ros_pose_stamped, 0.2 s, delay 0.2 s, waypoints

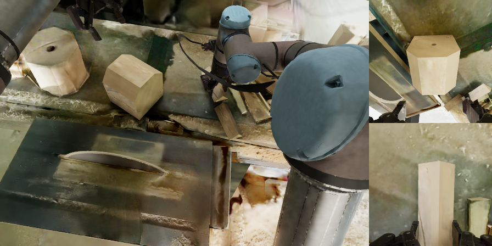R 621 -211 21, 0 0 -100, 23 -97 0, 51. L 673 117 249, -38 -41 -83, 73 -68 0, 88. Camera 77 -4 760, 49 -9 -87, -10 -99 5
right_pose: {position: {x: 0.6209, y: -0.2107, z: 0.0214}, orientation: {x: 0.993, y: 0.115, z: 0.000, w: 0.002}}
right_gripper: {position: 0.0512}
left_pose: {position: {x: 0.6732, y: 0.1169, z: 0.2489}, orientation: {x: 0.877, y: 0.382, z: -0.268, w: 0.116}}
left_gripper: {position: 0.0876}

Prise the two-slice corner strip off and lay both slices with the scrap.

right_pose: {position: {x: 0.6215, y: -0.2130, z: 0.0188}, orientation: {x: 0.993, y: 0.115, z: -0.001, w: 0.000}}
right_gripper: {position: 0.0113}
left_pose: {position: {x: 0.6734, y: 0.1173, z: 0.2492}, orientation: {x: 0.878, y: 0.381, z: -0.267, w: 0.115}}
left_gripper: {position: 0.0874}
